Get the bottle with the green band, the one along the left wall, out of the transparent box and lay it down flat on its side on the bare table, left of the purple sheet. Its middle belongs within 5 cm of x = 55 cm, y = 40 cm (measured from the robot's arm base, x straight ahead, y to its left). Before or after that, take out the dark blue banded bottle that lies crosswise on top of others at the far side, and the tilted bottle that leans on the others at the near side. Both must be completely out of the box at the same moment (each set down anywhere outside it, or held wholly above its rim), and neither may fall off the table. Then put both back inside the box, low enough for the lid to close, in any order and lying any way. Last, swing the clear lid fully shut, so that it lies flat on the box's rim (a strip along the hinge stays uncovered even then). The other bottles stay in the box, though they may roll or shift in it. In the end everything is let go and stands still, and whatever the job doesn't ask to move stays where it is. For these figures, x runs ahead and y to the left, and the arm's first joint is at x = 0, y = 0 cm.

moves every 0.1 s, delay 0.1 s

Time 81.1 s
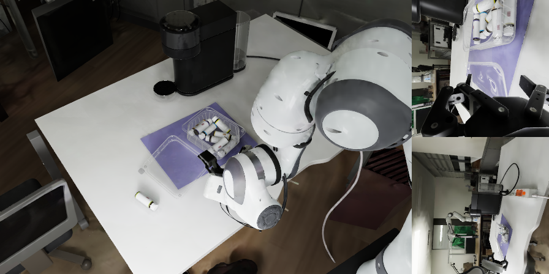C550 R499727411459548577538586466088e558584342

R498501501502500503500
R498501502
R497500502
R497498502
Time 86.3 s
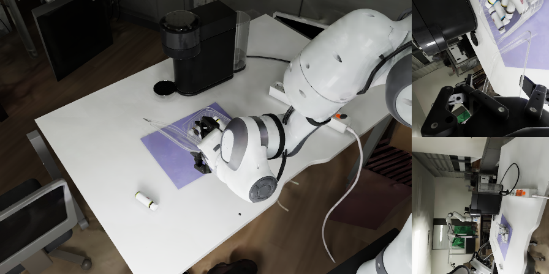C550 R492695416459545579481581445088e577571337

R523457509487521504500
R528467518488520501500
R531477524489520500500
R525486521491514499500
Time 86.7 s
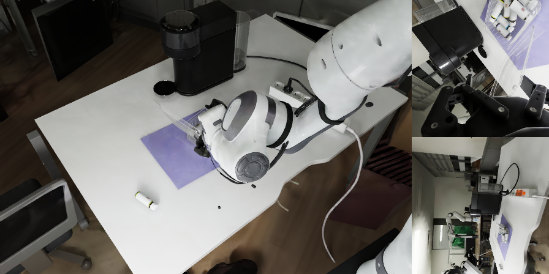C550 R498684421474551582463573443088e585566334

R524494523491512498500
R525499525492511498500
R523501524492510498500
R524505526492509498500
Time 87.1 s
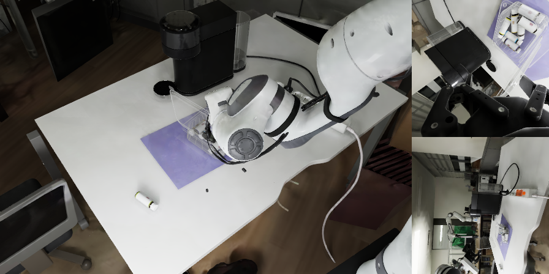C550 R508682429488556582454570445088e588566334

R524510528492508498500
R521513527492507498500
R520519528491506498500
R519523529491506498500
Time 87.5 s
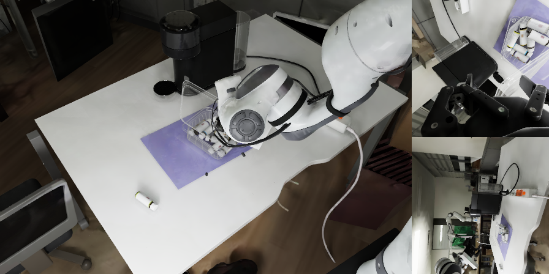C550 R517684438497560580449568447088e588566337

R516524528491505499500
R515529527491505499500
R514533527490504499500
R511532523491503499500
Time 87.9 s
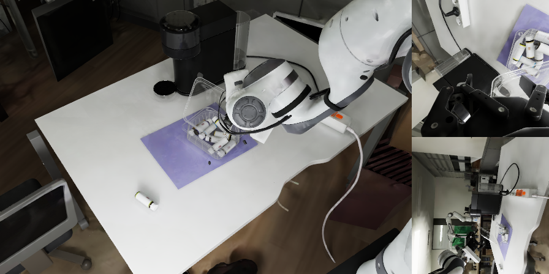C550 R526690446504565576446565447088e586568342

R509536522490503499500
R508539521490503499500
R504534518491502500500
R502537516491502500500
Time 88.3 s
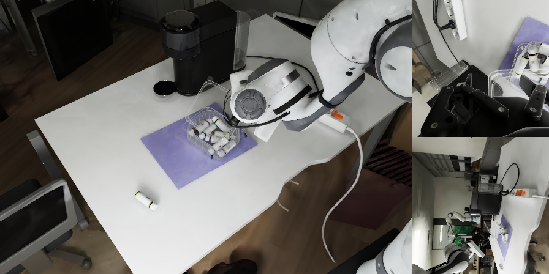C550 R532700451509570571443562446088e582572349

R500537515491502500500
R497531512492501500500
R495529510493500500500
R493525508493499500500
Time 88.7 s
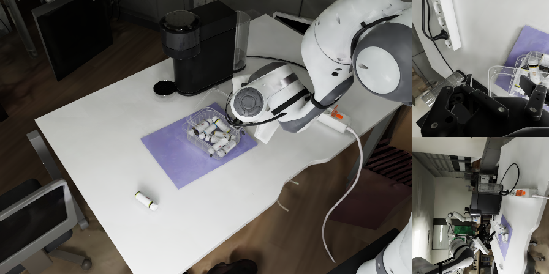C550 R535710454512575565441558444088e578577355

R493522507494499500500
R493518506494498500500
R492515505495498500500
R492513504496498500500
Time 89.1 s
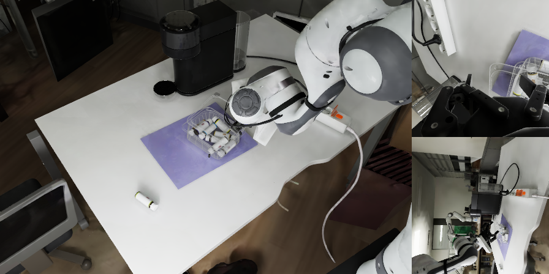C550 R536716455514577562441556442088e576581359

R491511504497498500500
R491511503497498501500
R491511503497498501500
R491511503497498501500
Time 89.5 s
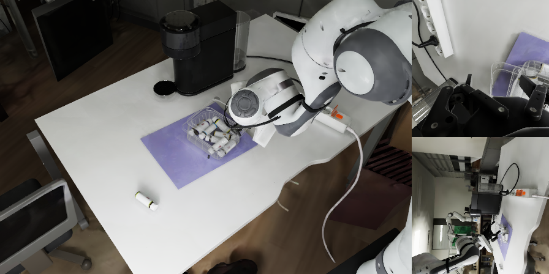C550 R536720456514578561441556442088e575582361

R491508503497498501500
R491506502497498501500
R491507502497498501500
R491507502497498501500
R491507502497498500500
R491507502497498500500
R491506502497498501500
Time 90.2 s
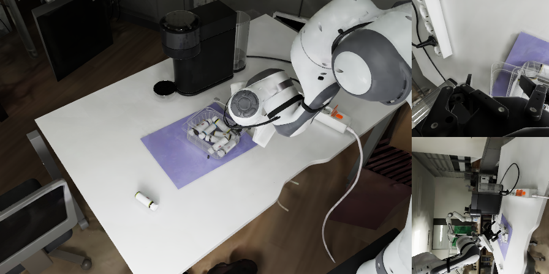C550 R536720456514578560441556441088e575583361

R492506501498498501500
R492506501498498501500
R492506501498498501500
R492506501498498501500
R492506501498498501500
R492506501498498501500
R493488494498498501500
R495469486498498501500
R497450478
R501434471
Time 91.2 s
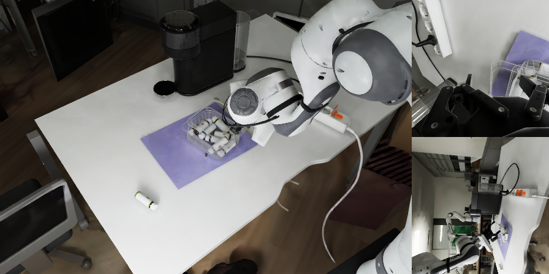C550 R535719456514579560441555441088e576582360

R504443473
R508459477
R509478481
R508490486
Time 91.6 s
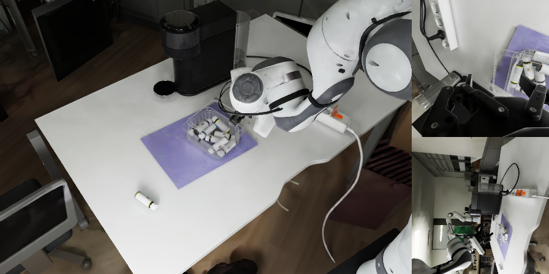C550 R533705452511579560441554440088e581575353

R506494489498500497500
R504494492
R503493493
R502492494
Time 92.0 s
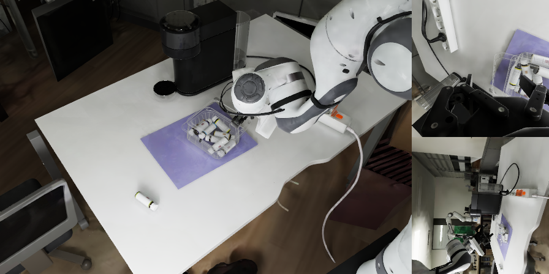C550 R535705450512580559441554439088e582574352

R502492494
R502492494
R502492494
R503492494
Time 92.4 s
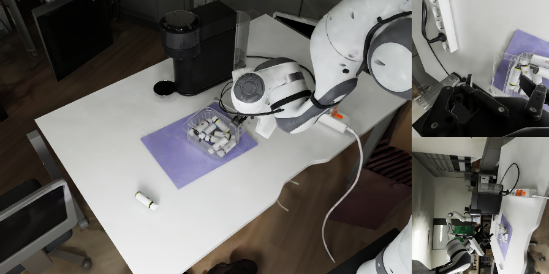C550 R535705450512580559442554439088e582574352

R502492494
R502493495
R502495496
R502496496
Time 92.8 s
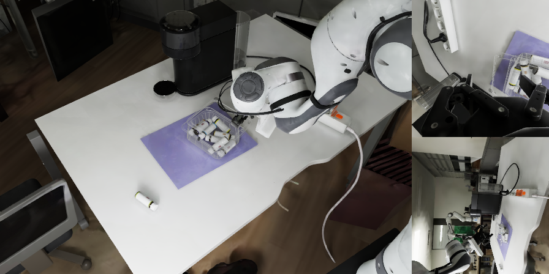C550 R535704450512580559442554439088e583573351

R502496496
R501496497
R501496497
R501496497
R501496497
R501496497
R501496497
R501496497
R500497498
R500498498
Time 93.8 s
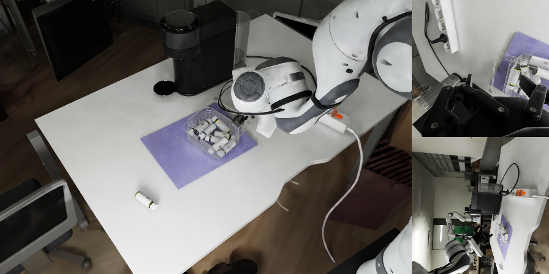C550 R535704449513580559442554439088e583573351

hold
hold
hold
hold
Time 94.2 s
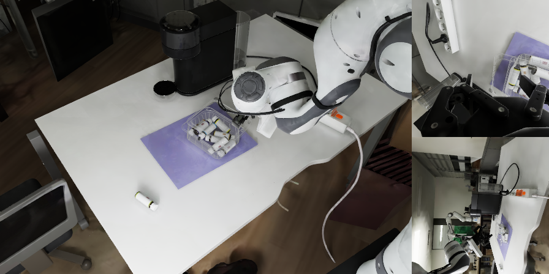C550 R535703449513580559442554439088e584572350

hold
hold
hold
hold
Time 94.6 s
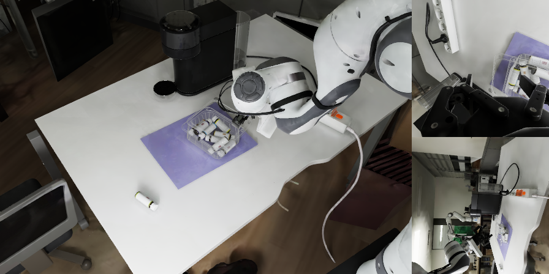C550 R535703449513580559442554439088e584572350

hold
hold
hold
hold
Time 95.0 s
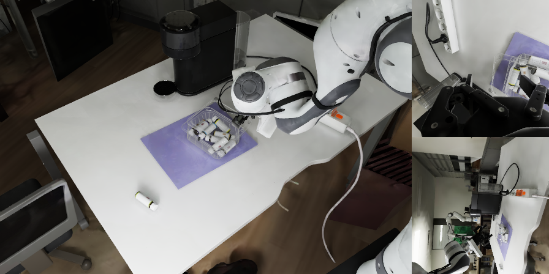C550 R535703448513580559442554439088e584572350

hold
hold
hold
hold
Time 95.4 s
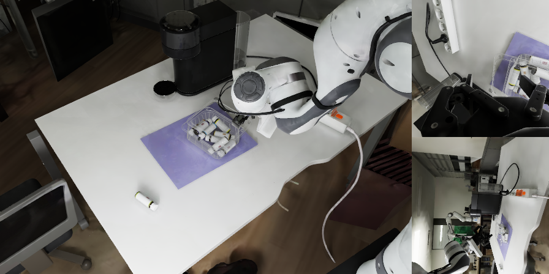C550 R535703449513580559442554439088e584572350

done
